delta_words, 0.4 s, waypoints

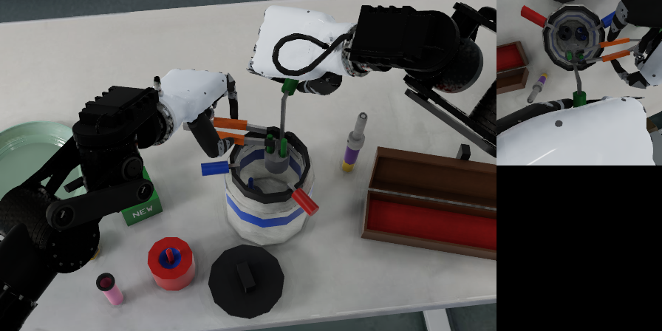R 55 655 464, -5 100 8, -92 -8 38, 14, tips -26 121 183, -32 161 205, -38 125 157, -59 130 148, -79 136 140. L -21 710 430, 52 85 -6, 15 -3 99, 29, tips 10 116 196, 12 178 203, 23 127 151, 45 133 145, 66 138 140. Camera 888, 0 88 47, 100 0 0

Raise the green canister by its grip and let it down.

R right 1 down 11 tipaway 0 close 14t500500500i500500500 L left 2 up 20 tipaway 0 open 6t500500500i500499500
